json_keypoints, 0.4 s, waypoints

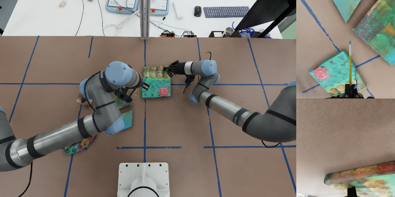R 692 -144 33, 39 64 -66, -86 51 0, 0. L 526 16 156, 34 -21 -92, 54 84 0, 5. Camera 194 -4 829, 34 -2 -94, -1 -100 2
{"right": {"points": [645.8, -220.7, 112.1, 700.8, -148.9, 32.5, 683.6, -138.7, 32.5]}, "left": {"points": [485.3, 41.5, 266.7, 532.1, 26.6, 156.5, 518.9, 5.9, 156.4]}}

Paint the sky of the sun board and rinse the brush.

{"right": {"points": [643.5, -219.2, 109.0, 697.8, -147.9, 28.6, 680.5, -137.5, 28.6]}, "left": {"points": [519.8, -20.7, 304.1, 567.3, -34.3, 194.3, 558.0, -52.0, 194.3]}}
